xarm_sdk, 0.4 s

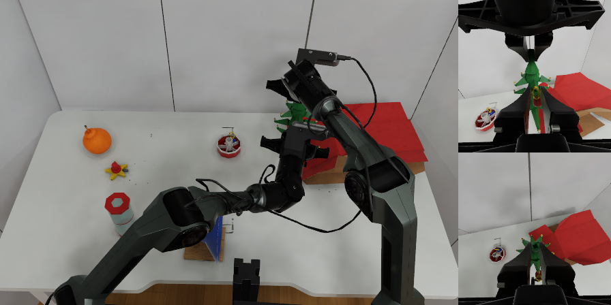R 519 -159 263, 62 -16 -77, -22 -97 2, 13. L 448 -152 212, 97 -22 -13, -23 -97 0, 18. Camera -235 9 980, 62 1 -79, 2 -100 0
right.set_servo_cartesian([519.1, -159.2, 262.9, 178.3, -39.7, -11.8])
right.set_gripper_position(113)
left.set_servo_cartesian([447.9, -152.2, 211.6, -179.0, -82.5, -14.0])
left.set_gripper_position(152)

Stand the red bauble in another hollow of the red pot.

right.set_servo_cartesian([519.1, -159.4, 262.9, 178.4, -39.6, -12.0])
right.set_gripper_position(0)
left.set_servo_cartesian([433.1, -151.0, 210.7, -177.4, -83.1, -15.6])
left.set_gripper_position(120)
